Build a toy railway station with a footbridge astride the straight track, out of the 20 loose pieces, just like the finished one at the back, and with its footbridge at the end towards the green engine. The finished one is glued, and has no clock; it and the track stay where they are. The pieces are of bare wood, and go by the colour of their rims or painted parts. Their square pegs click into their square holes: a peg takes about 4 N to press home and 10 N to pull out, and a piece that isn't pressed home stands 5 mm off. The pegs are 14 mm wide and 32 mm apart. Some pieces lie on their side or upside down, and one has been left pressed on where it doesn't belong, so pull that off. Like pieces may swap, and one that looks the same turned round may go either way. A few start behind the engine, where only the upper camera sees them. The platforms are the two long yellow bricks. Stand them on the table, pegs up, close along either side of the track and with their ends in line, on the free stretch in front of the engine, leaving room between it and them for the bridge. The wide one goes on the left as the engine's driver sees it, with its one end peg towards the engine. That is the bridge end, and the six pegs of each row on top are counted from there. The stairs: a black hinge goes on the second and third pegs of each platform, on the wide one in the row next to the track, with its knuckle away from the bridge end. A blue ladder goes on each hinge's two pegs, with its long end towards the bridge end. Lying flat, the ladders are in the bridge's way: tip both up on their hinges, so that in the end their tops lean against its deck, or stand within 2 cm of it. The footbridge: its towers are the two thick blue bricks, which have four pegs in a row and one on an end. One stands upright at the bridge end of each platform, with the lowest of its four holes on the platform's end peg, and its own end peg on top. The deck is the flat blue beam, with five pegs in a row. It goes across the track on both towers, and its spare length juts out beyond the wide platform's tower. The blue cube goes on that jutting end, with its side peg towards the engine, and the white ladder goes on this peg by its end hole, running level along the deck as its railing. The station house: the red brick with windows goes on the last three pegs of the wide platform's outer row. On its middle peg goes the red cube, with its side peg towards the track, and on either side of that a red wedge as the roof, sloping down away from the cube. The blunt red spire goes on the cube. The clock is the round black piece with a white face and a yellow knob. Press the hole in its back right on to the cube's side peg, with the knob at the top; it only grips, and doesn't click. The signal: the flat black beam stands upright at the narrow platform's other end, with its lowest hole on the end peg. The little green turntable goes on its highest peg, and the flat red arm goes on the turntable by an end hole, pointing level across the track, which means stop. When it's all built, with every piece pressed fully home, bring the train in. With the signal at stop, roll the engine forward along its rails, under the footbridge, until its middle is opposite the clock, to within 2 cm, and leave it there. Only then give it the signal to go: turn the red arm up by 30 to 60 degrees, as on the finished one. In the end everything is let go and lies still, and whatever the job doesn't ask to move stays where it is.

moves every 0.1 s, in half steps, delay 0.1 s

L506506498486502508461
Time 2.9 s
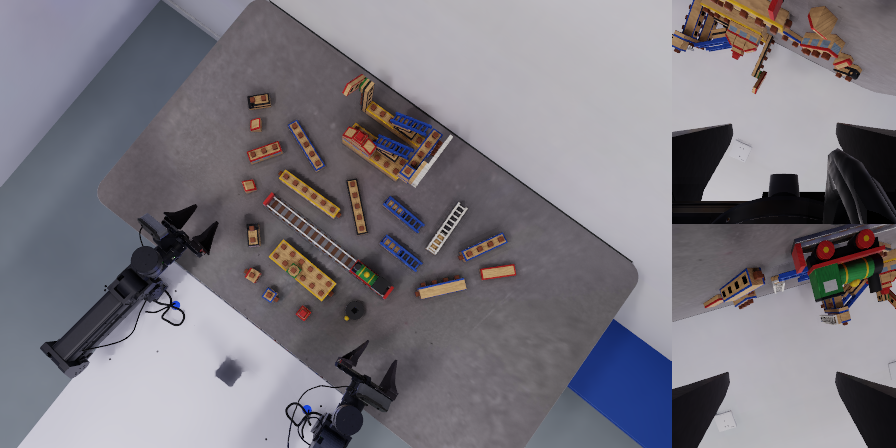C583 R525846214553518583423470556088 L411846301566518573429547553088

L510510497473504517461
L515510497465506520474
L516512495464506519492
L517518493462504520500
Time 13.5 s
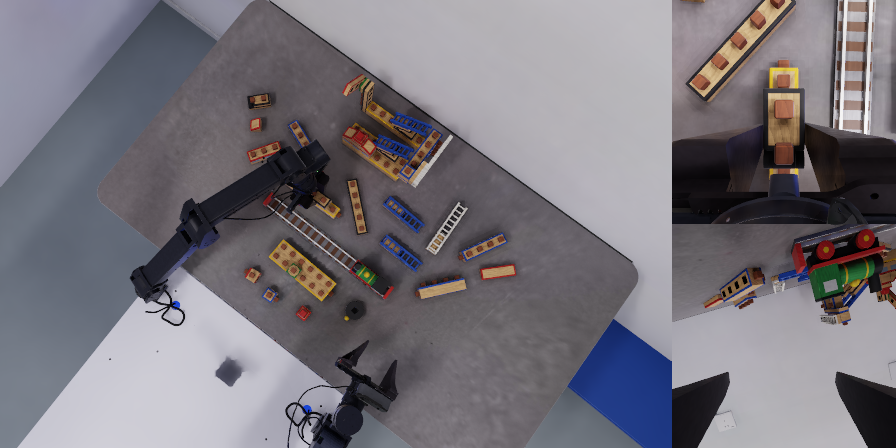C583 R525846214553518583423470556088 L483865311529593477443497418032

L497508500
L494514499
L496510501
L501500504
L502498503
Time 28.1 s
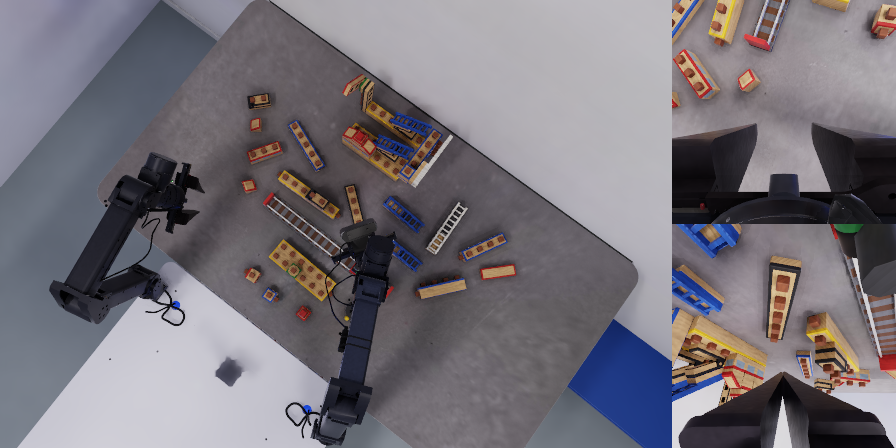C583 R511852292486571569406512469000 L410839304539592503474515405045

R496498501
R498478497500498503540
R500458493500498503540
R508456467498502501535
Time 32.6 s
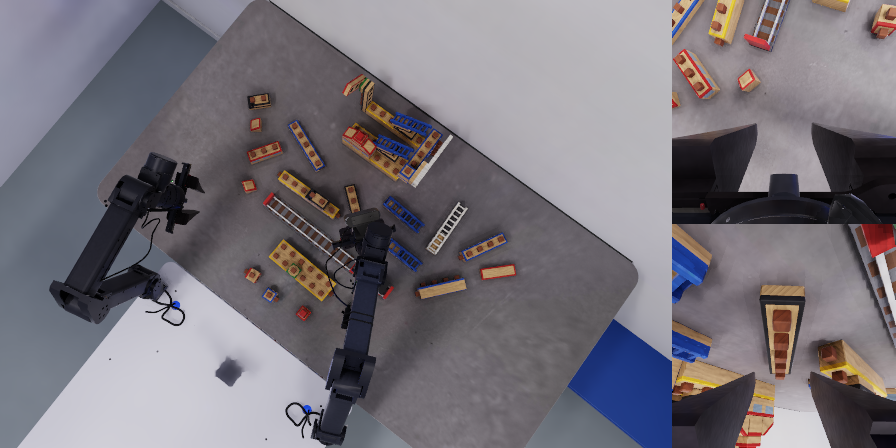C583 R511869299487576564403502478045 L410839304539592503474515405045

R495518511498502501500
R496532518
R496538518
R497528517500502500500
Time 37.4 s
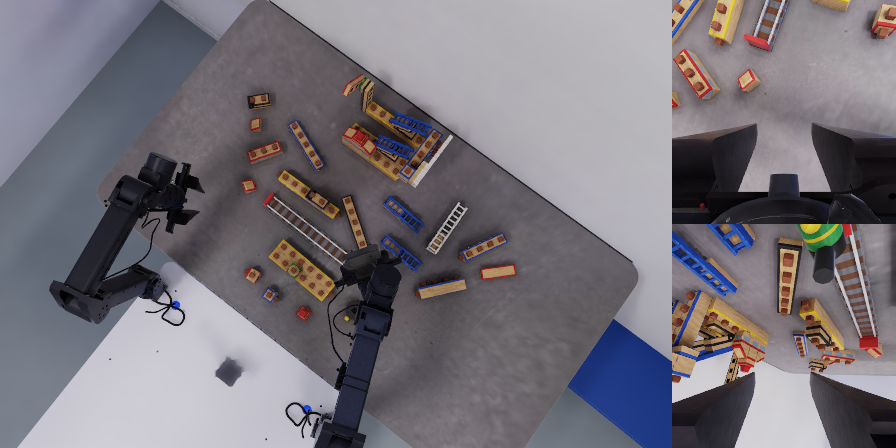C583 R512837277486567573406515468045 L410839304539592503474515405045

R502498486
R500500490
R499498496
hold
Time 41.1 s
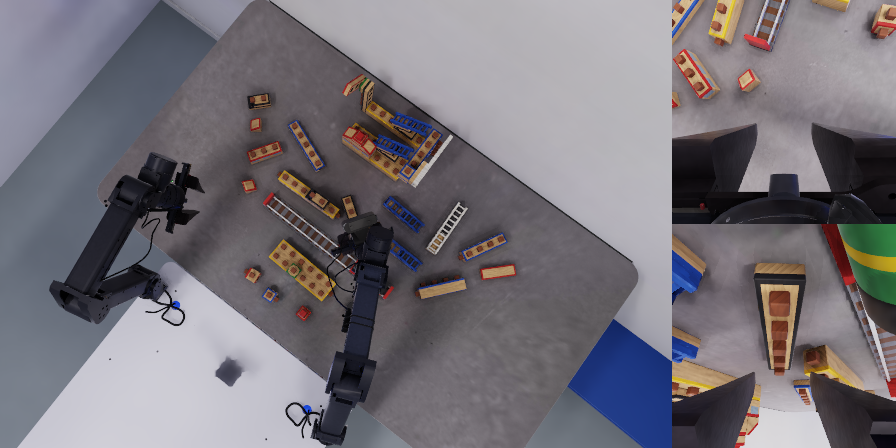C583 R509868296481576562405501470045 L410839304539592503474515405045

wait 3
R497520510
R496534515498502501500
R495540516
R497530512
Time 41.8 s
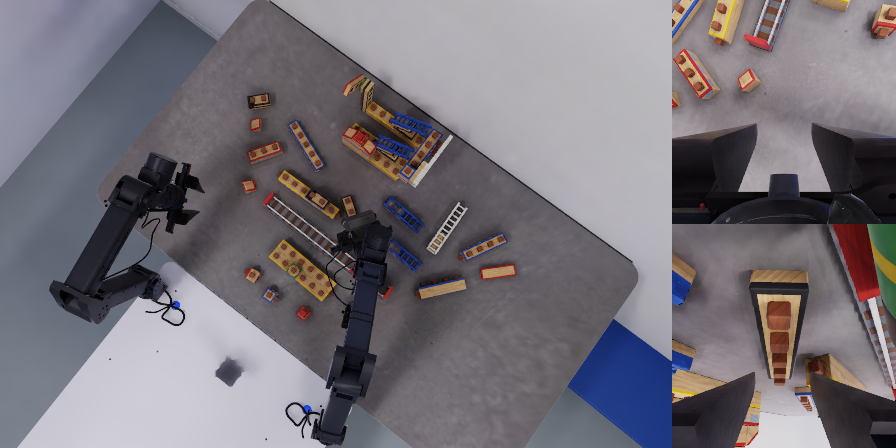C583 R509873298481576562404501471045 L410839304539592503474515405045

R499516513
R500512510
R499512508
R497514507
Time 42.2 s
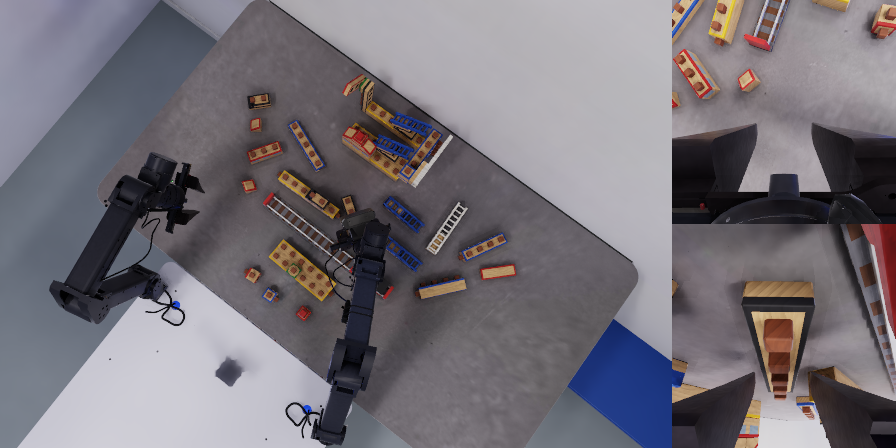C583 R508877299482576562404501471045 L410839304539592503474515405045

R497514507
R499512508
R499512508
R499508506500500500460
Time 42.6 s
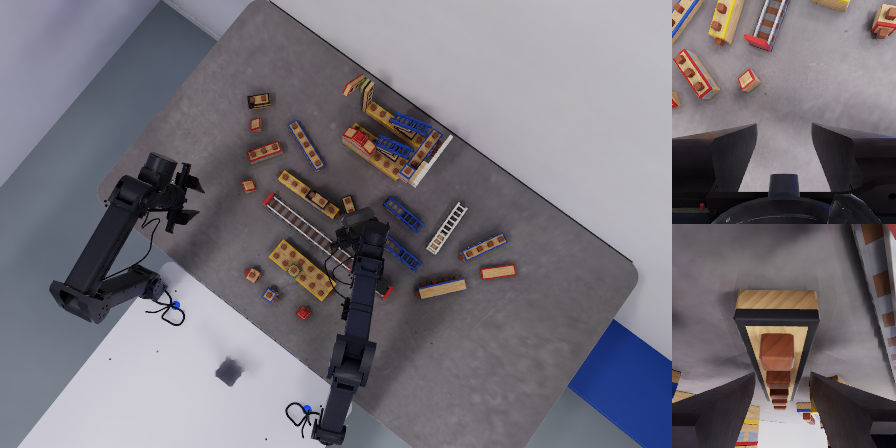C583 R508880301482576562404501471045 L410839304539592503474515405045

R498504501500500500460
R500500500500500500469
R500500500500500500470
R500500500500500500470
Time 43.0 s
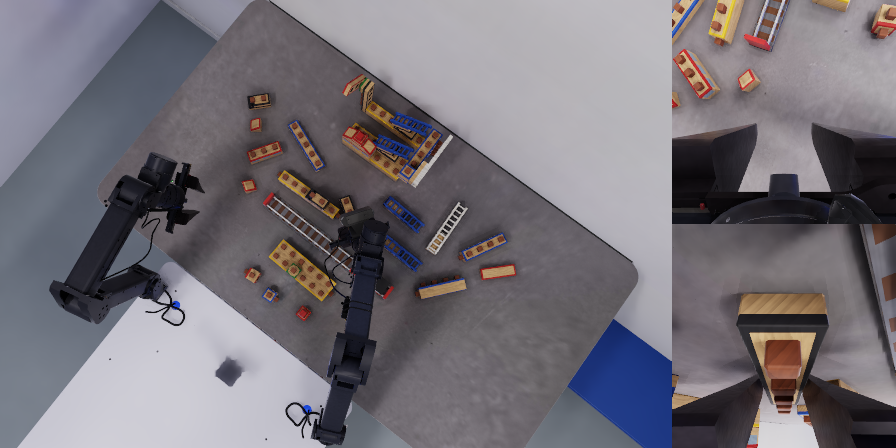C583 R508880301482576562404501471031 L410839304539592503474515405045

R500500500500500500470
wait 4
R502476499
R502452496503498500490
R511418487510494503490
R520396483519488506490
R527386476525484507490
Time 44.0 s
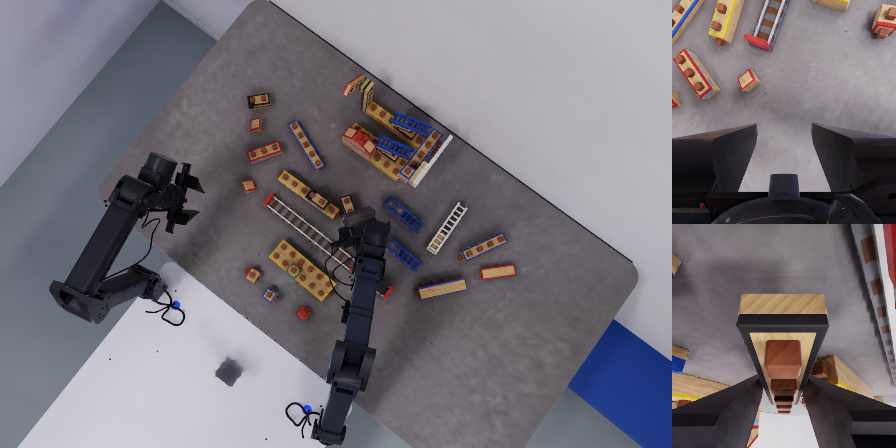C583 R509871300480574564405501470031 L410839304539592503474515405045

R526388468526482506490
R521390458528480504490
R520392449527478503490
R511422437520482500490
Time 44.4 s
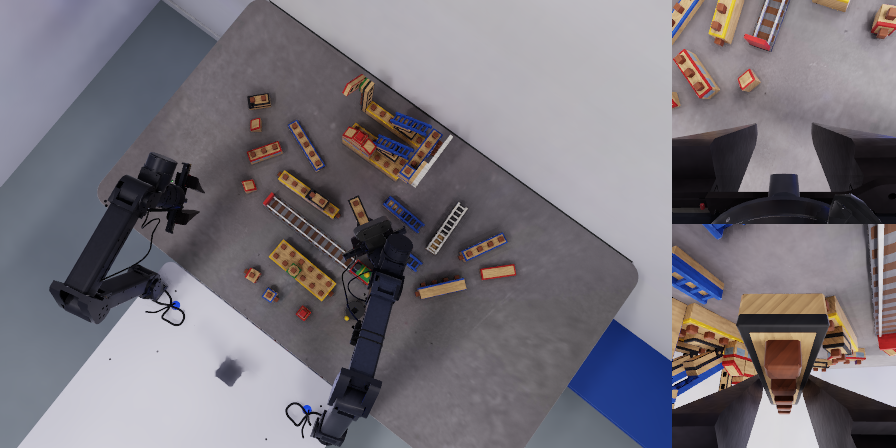C583 R515849295472561574408503462031 L410839304539592503474515405045

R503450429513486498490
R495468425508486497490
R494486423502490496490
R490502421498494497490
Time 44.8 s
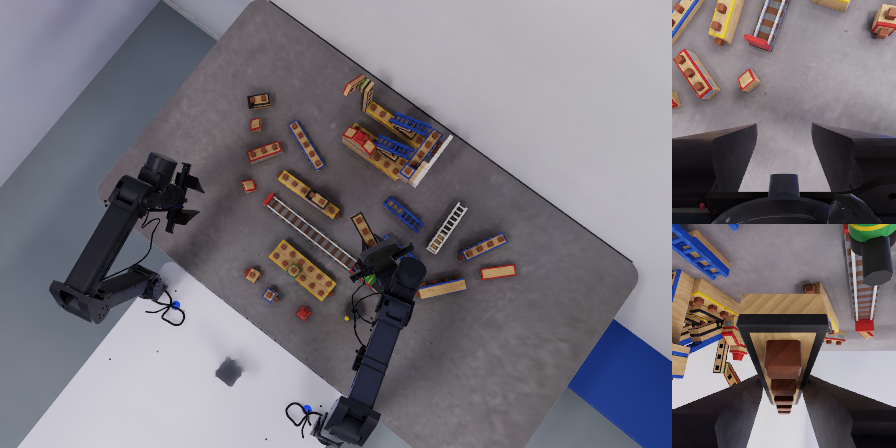C583 R517840282468556577410508456031 L410839304539592503474515405045

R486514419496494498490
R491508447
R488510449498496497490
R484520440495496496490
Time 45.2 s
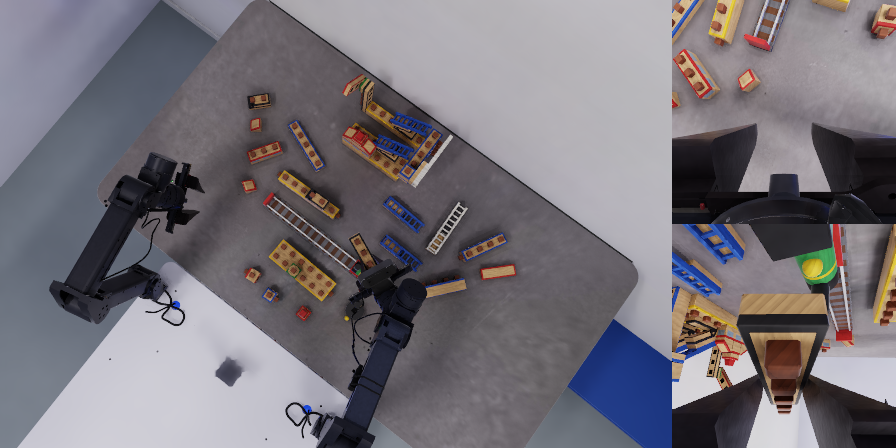C583 R516842270467558575411508455031 L410839304539592503474515405045

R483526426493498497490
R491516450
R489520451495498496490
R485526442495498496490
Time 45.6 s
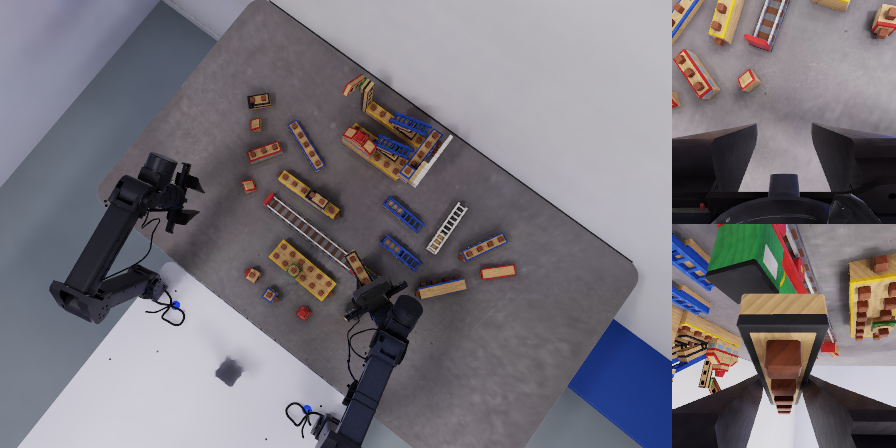C583 R513846259468561572412508454031 L410839304539592503474515405045

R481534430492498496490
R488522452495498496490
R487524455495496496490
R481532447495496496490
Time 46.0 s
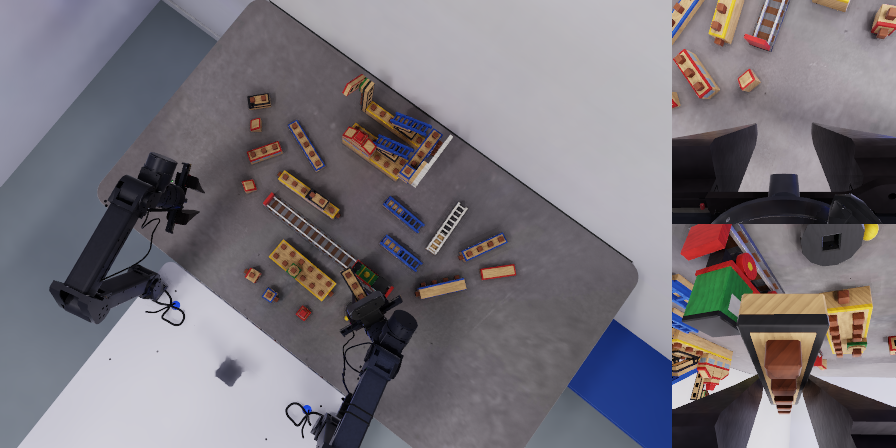C583 R511851249469565570412508453031 L410839304539592503474515405045

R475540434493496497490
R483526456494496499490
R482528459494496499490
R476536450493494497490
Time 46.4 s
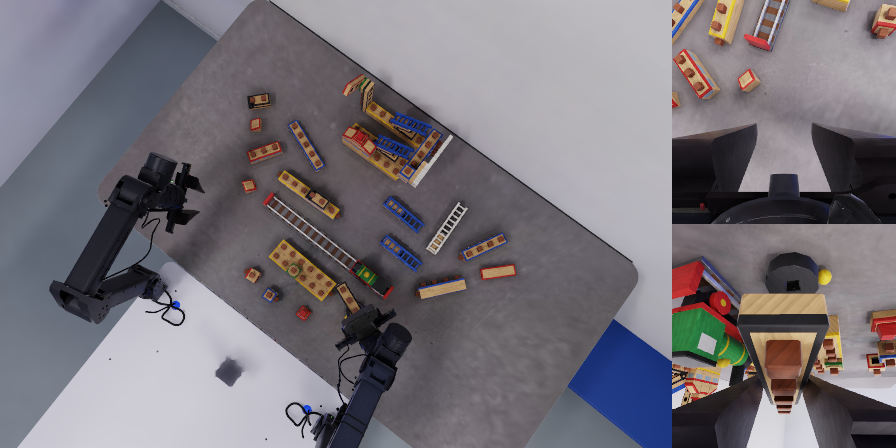C583 R507857240468568566413507452031 L410839304539592503474515405045

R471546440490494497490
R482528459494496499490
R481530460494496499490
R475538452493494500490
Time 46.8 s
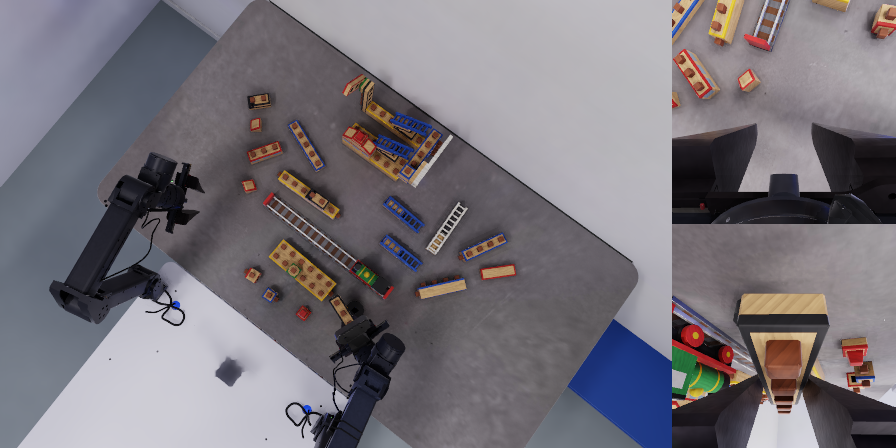C583 R504864232468571562414505450031 L410839304539592503474515405045

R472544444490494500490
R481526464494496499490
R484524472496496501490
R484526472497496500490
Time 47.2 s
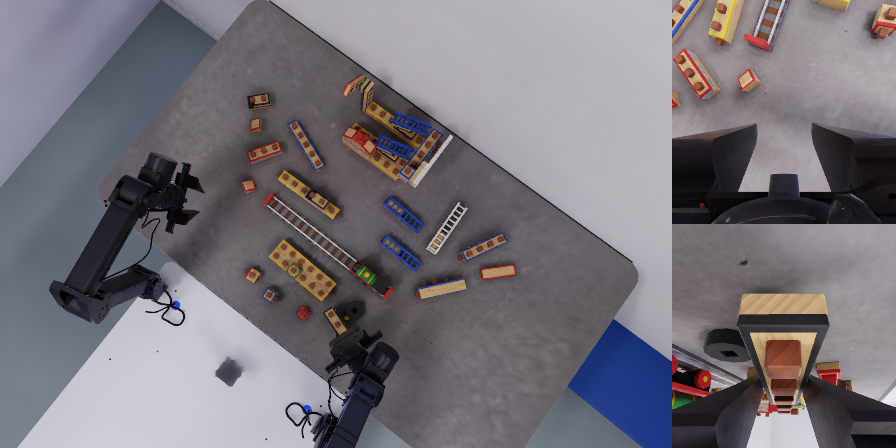C583 R500871224467574558415503448031 L410839304539592503474515405045

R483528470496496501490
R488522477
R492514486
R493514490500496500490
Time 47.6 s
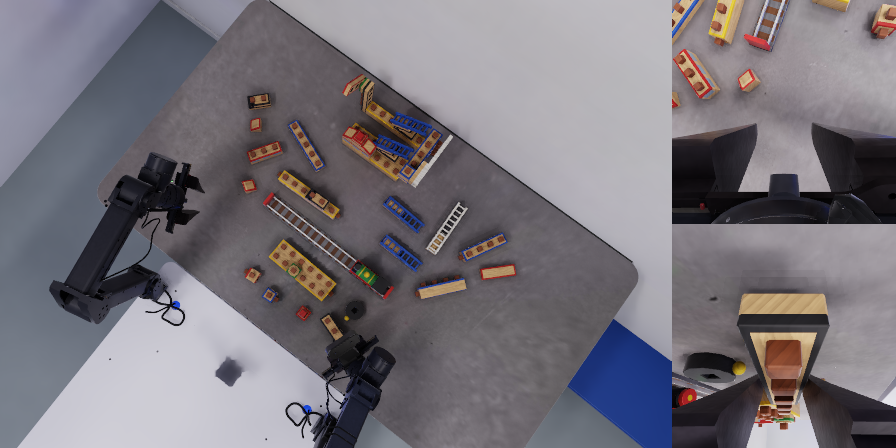C583 R498875220466576555415501447031 L410839304539592503474515405045

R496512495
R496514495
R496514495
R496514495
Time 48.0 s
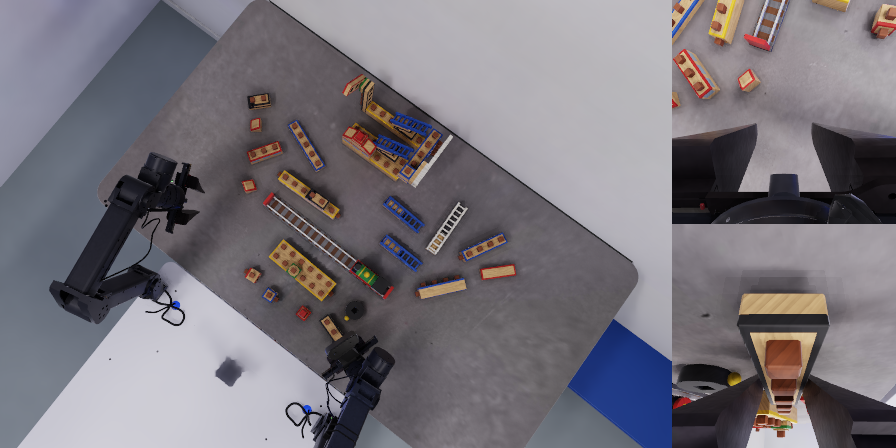C583 R498878219465576555416501446031 L410839304539592503474515405045

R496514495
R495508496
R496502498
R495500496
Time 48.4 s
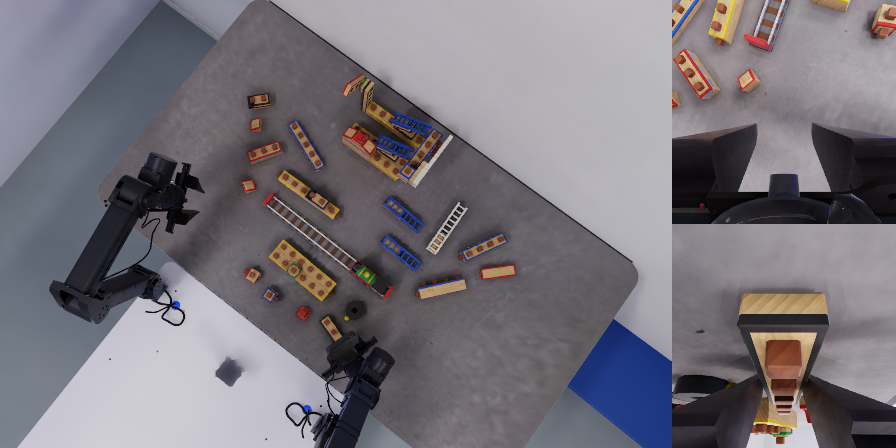C583 R498880219466576555416501446031 L410839304539592503474515405045

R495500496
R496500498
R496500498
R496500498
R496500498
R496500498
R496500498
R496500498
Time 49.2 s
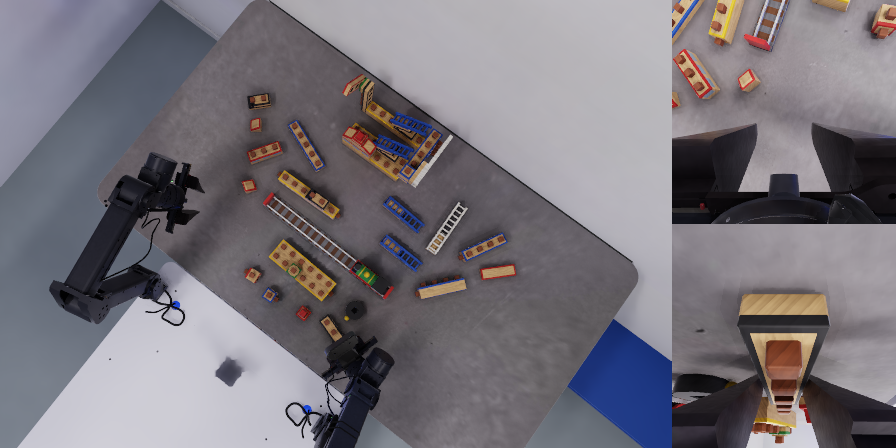C583 R497880219466576555416502445031 L410839304539592503474515405045

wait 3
R499500498498500501515
R499500498498500501515
R499500498498500501513
hold
